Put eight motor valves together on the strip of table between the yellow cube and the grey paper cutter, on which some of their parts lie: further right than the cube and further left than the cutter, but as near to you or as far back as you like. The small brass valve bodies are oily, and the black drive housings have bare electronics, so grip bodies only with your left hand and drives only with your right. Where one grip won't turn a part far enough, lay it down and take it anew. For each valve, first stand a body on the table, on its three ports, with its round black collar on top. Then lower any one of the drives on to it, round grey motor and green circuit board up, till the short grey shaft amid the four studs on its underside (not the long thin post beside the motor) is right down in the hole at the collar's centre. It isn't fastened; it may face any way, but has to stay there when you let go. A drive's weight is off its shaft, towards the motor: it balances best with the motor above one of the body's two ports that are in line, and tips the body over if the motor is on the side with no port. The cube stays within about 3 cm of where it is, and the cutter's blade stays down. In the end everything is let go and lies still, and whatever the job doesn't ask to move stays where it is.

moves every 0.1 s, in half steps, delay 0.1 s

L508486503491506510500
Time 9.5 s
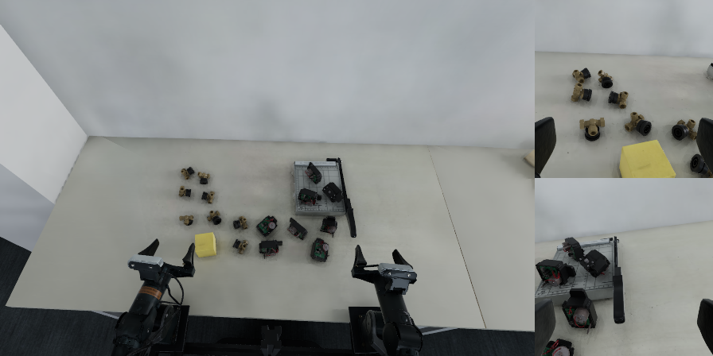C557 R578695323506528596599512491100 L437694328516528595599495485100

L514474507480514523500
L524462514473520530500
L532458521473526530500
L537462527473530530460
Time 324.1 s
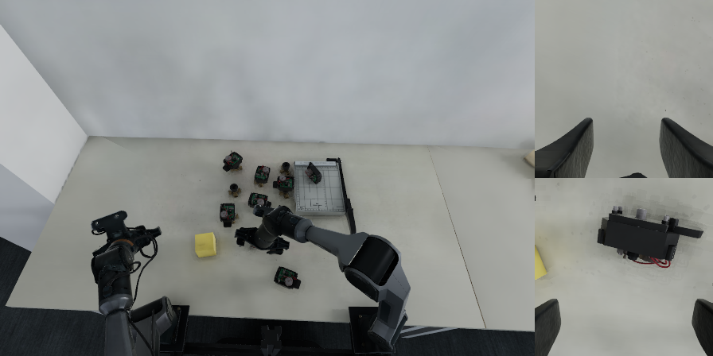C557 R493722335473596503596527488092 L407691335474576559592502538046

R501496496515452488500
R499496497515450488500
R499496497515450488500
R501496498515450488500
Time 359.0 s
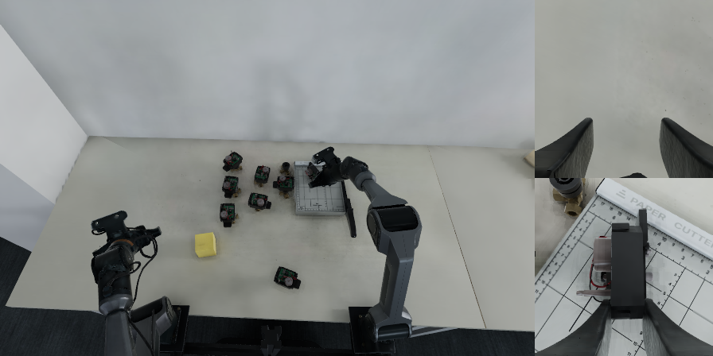C557 R550724402474587542587502550020 L407691335474576559592502538046

R500500500499500502489
R506472499
R509444497
R535438495500498500490
R564436498
R585442502508500496490
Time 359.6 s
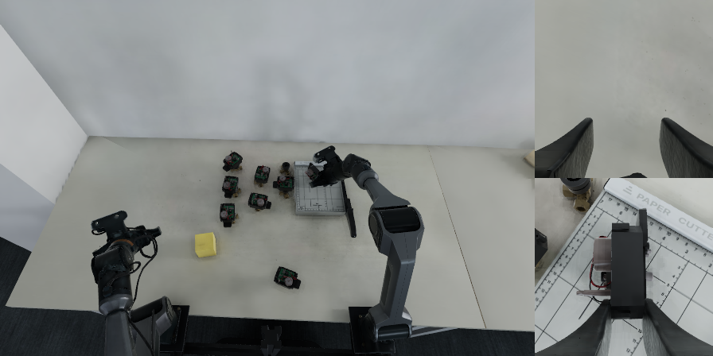C557 R552721400473588538586504551020 L407691335474576559592502538046

R590452498509500494490
R589460493508500496490
R585466488505500496490
R584470482
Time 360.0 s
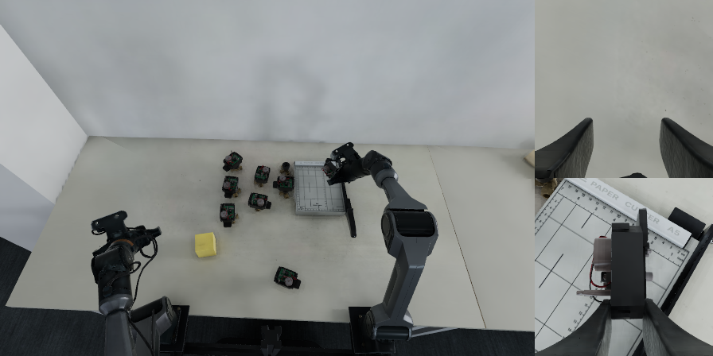C557 R567716400475588541586501551020 L407691335474576559592502538046

R584472479504498498490
R583470477507498497490
R583472474507498497490
R582474468506498499490
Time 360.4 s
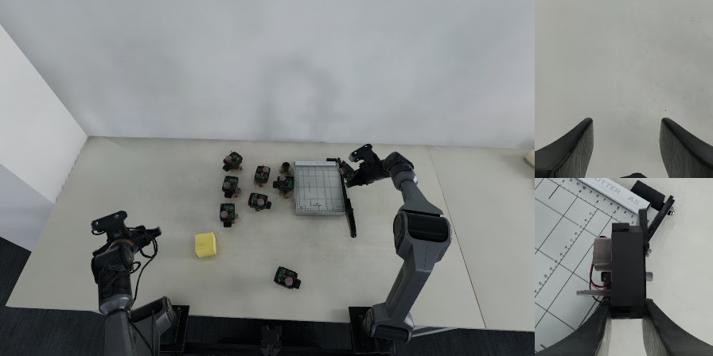C557 R581714396476588542586499551020 L407691335474576559592502538046

R580474467504498498490
R578482463
R574490458
R573494455
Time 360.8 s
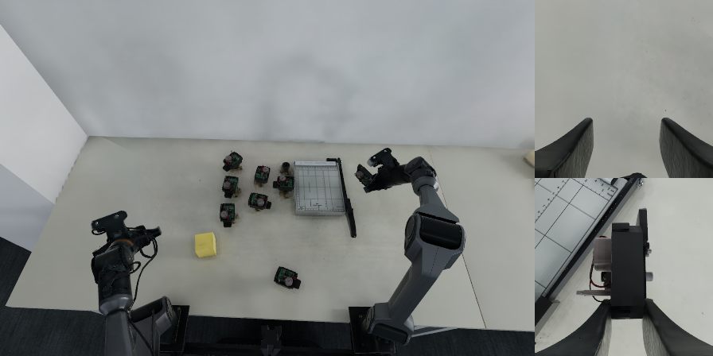C557 R594713391477588542586498551020 L407691335474576559592502538046

R570500450502502501490
R566506448
R563510446499502502490
R560510444
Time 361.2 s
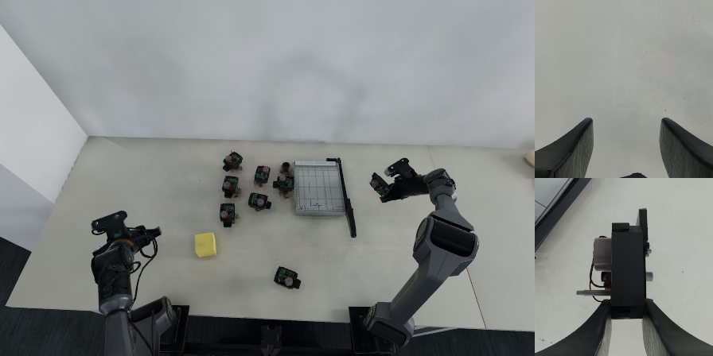C557 R605716384478588543587498550020 L407691335474576559592502538046

R556510442501502503490
R553512439
R550512437502502504490
R545510436
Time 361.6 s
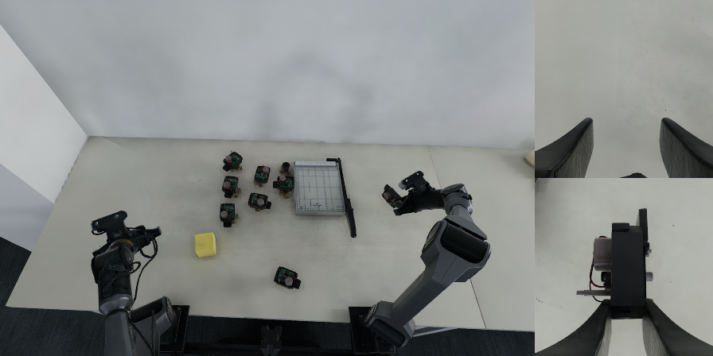C557 R617721373478588542588500548020 L407691335474576559592502538046

R540508440504502505490
R527502456
R516508472
R508516481
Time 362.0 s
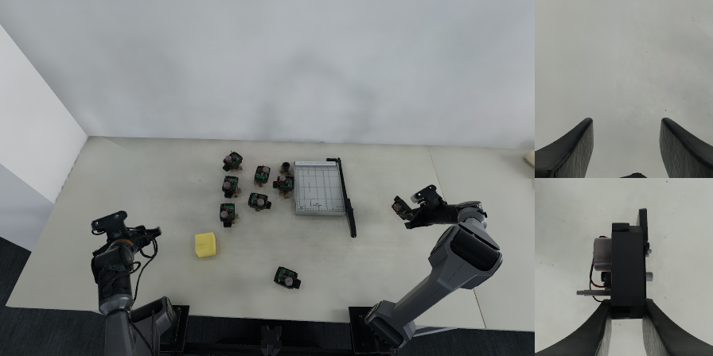C557 R624724364477588543589501546020 L407691335474576559592502538046

R505522486
R508524488
R510520492
R509516494
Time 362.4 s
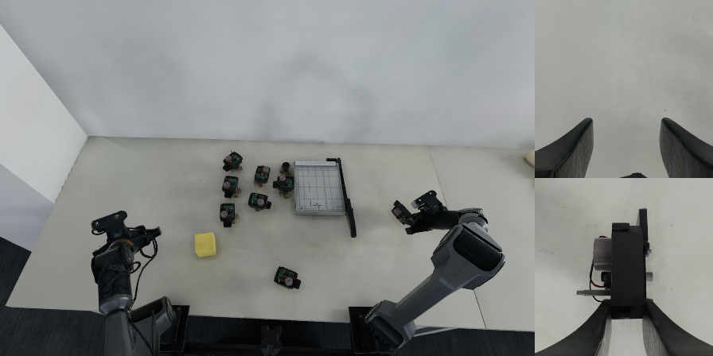C557 R624728361476587543588501548020 L407691335474576559592502538046

R509512494502504501490
R507512493
R507512493
R506510494
